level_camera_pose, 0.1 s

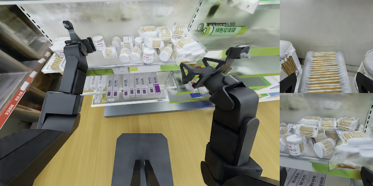R 207 220 260, -29 8 95, 96 0 29, 99. L -331 281 502, -25 28 93, 97 -1 26, 80. Base. Camera 343, 0 87 50, 100 0 0
R552555315471508595596500529099 L417570375475528593597499526080 B500500500

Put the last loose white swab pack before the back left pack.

L419564371476523594597500524081
